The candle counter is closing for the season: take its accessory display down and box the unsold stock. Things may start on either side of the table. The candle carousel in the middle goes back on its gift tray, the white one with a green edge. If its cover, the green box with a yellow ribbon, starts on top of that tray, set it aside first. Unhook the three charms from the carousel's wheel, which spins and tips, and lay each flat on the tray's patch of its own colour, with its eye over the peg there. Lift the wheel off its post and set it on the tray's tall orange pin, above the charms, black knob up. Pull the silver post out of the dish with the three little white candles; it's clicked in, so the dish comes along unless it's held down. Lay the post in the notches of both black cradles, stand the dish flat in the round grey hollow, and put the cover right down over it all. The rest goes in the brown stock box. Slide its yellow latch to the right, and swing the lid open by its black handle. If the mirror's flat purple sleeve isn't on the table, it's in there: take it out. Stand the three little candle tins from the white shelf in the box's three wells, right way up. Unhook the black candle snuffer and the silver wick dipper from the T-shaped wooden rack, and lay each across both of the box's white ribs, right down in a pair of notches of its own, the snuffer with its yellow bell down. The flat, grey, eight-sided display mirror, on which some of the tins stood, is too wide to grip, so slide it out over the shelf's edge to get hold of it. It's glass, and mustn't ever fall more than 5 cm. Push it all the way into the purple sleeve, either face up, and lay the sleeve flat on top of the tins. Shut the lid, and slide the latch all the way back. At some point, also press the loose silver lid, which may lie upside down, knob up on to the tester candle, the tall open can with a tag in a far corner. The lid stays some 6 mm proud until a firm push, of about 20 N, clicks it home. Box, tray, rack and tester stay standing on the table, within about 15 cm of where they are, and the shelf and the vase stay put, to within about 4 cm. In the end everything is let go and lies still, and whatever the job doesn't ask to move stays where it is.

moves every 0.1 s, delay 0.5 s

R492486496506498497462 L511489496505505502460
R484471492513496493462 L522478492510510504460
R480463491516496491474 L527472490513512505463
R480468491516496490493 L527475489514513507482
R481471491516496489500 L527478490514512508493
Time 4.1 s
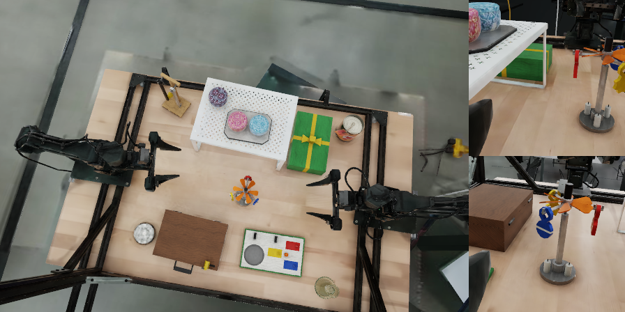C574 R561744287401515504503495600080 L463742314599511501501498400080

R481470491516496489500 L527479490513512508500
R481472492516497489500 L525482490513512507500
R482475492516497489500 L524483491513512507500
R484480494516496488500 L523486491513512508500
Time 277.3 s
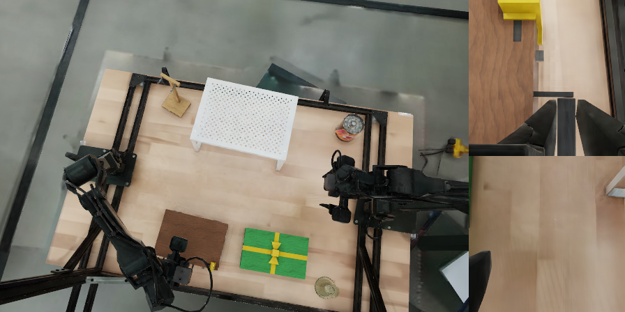C574 R571733292454589507517501599079 L473761232543590491478501402011

L517508501501501503500
L517515500501501503500
L517514500
L503511501
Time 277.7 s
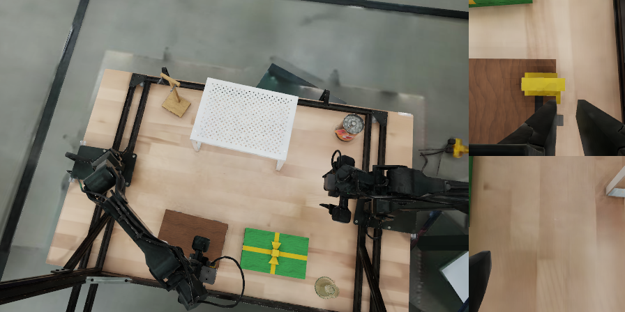C574 R571733292454589507517501599079 L486761233536593493479500402011

L491509502
L492507502
L493503502
L492501502
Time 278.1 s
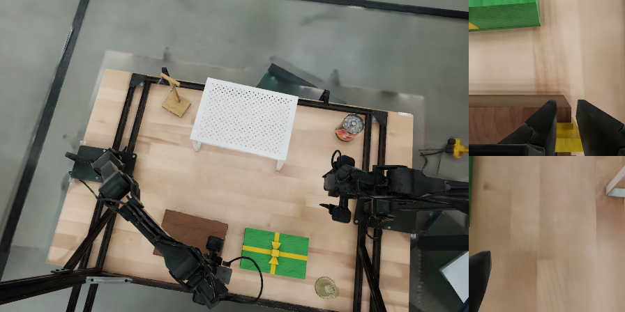C574 R571733292454589507517501599079 L494764234532595494478501402011

L491501502
L494501501
L496501501
L495502502
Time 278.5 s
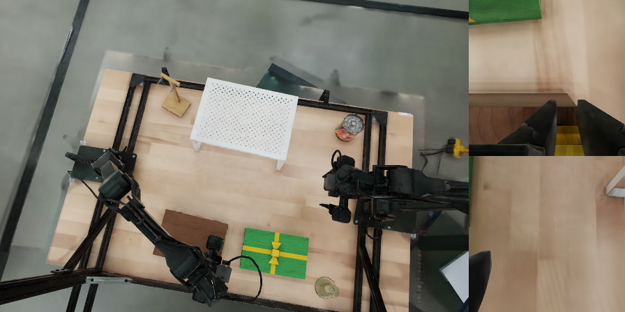C574 R571733292454589507517501599079 L492767234531595493477501403011

L494501501
L495501502
L494502501
L496501501
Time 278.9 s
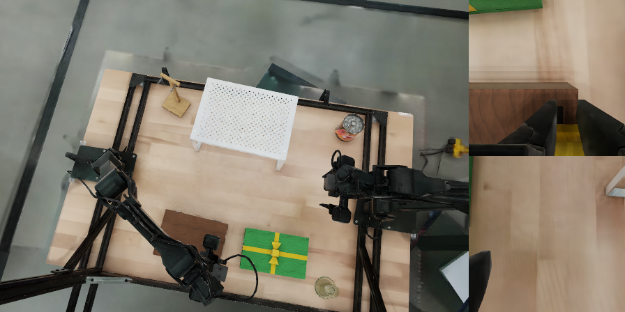C574 R571733292454589507517501599079 L489767235532595493478501403011

L497502501
L498502500
L498502501
L499502500
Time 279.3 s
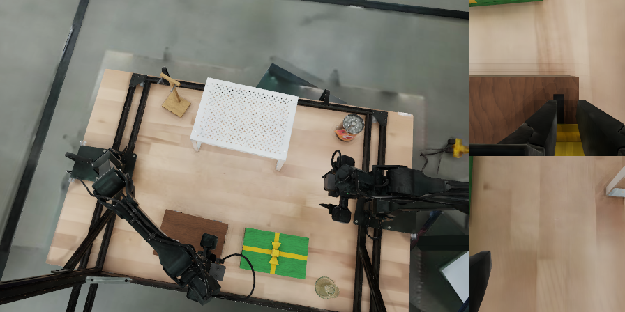C574 R571733292454589507517501599079 L488767235532595493478501403011

L499502500
L499502500
hold
hold
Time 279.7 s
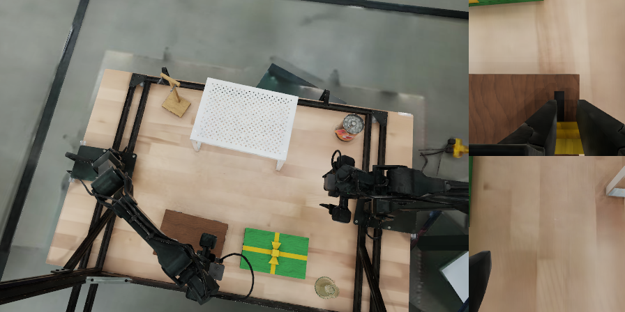C574 R571733292454589507517501599079 L488766235532594493478501402011

L501486503500499501540
L503471506500499500540
L496470517500500499540
L491477526499500497537
L489484528500499498525
L488484528500499498511
L487483529499499497500
L487485529
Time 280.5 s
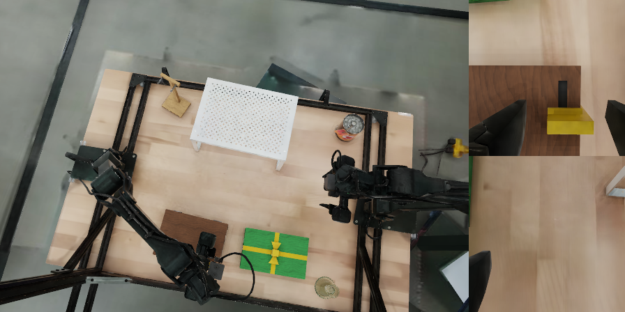C574 R571733292454589507517501599079 L486759238531595494479501402055

L488485529499500498500
L487485530500499497500
L486487530
L487487529500500497500
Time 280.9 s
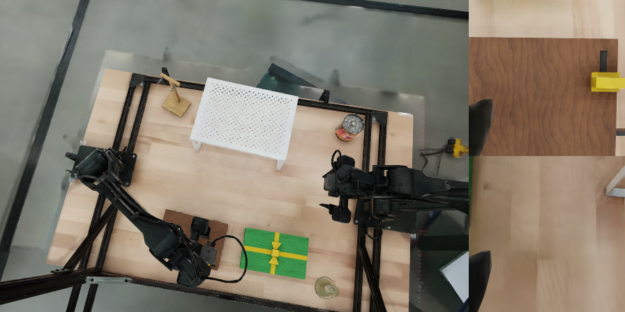C574 R571733292454589507517501599079 L481753249533594494479501402080

L487487531499499497500
L487488530
L486489530499499498500
L485490532500499497500
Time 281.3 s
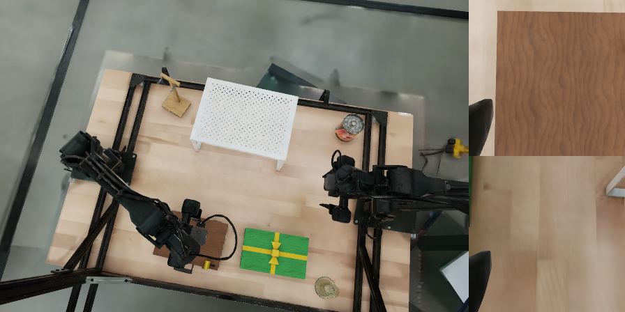C574 R571733292454589507517501599079 L476748259535593494480501402080

L486490531500499497500
L487491531
L486491531499500498500
L486492530499500497500
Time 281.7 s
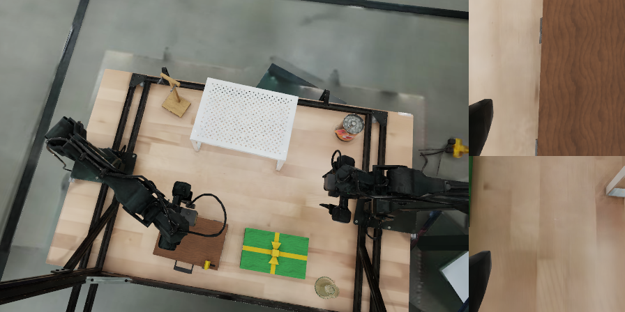C574 R571733292454589507517501599079 L470742273539592493481501402080

L486493531500499497500
L485494531500499497500
L487494530
L492497518
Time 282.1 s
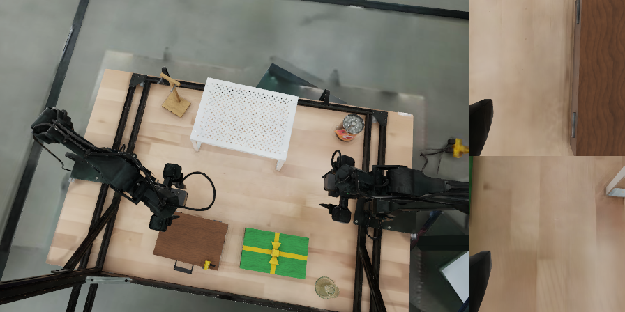C574 R571733292454589507517501599079 L464738285541591493482501402080

L493498514
L493497514500500498500
L494497516
L495498512
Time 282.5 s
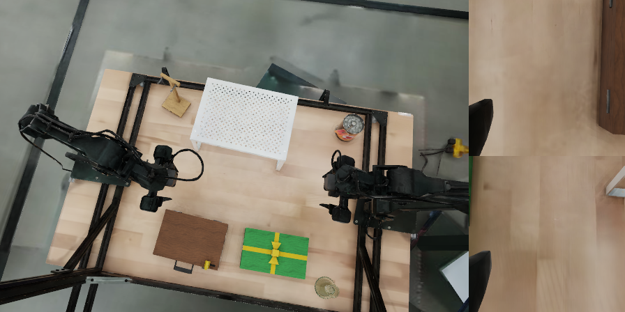C574 R571733292454589507517501599079 L458736296544590493483501401080

L496498510
L496498508
L497499506500499499500
L498498505
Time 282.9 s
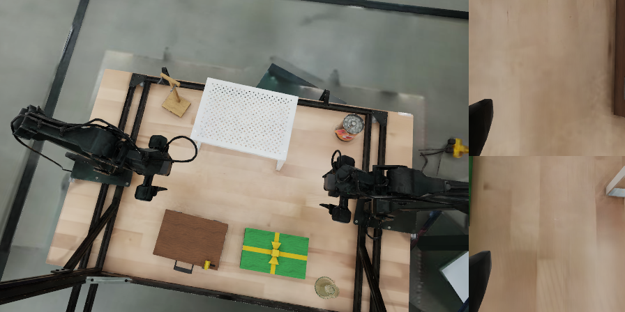C574 R571733292454589507517501599079 L455735303545589493483501401080

L498499505
L499498505
L498499505
L499499504
